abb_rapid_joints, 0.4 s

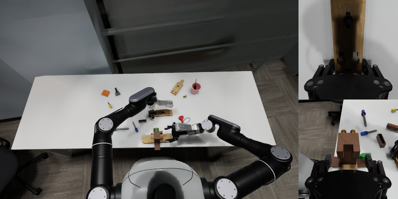R joints 74 69 -105 -112 52 -4 37, 304 -71 128, -1 87 -50, 100 1 0, 62. L joints -83 5 111 -56 -34 46 -56, 488 10 19, -1 -7 -100, -100 -2 1, 48. Camera 59 29 1159, 43 0 -90, -5 -100 -2
T_ROB_R: MoveAbsJ [74.4,69.1,-105.0,-111.9,51.9,-4.2,37.0], vmax, fine, tool0;
T_ROB_R: g_MoveTo 62.4;
T_ROB_L: MoveAbsJ [-83.4,4.6,110.9,-55.7,-33.7,46.3,-56.0], vmax, fine, tool0;
T_ROB_L: g_MoveTo 48.0;

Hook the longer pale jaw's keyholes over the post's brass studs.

T_ROB_R: MoveAbsJ [69.9,67.9,-105.8,-107.4,53.7,-14.9,37.2], vmax, fine, tool0;
T_ROB_R: g_MoveTo 63.4;
T_ROB_L: MoveAbsJ [-87.8,7.0,110.1,-60.8,-34.6,48.9,-58.0], vmax, fine, tool0;
T_ROB_L: g_MoveTo 5.1;
